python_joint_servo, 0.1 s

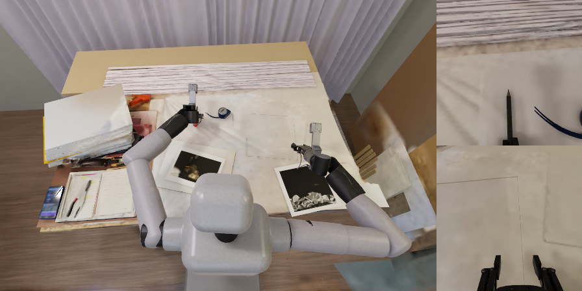R joints 112 96 -121 -120 111 27 -34, 462 -371 71, 72 2 -69, -9 -99 -12, 47. L joints -86 24 95 -60 -127 35 45, 674 155 26, 56 0 -83, 0 -100 0, 6. Camera -149 19 1083, 52 1 -86, 1 -100 -1
right.servo_j([1.951, 1.674, -2.111, -2.098, 1.940, 0.478, -0.585])
right.gripper.move(0.047)
left.servo_j([-1.500, 0.418, 1.666, -1.052, -2.209, 0.614, 0.783])
left.gripper.move(0.006)

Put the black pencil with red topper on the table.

left.servo_j([-1.490, 0.414, 1.671, -1.047, -2.203, 0.606, 0.776])
left.gripper.move(0.000)
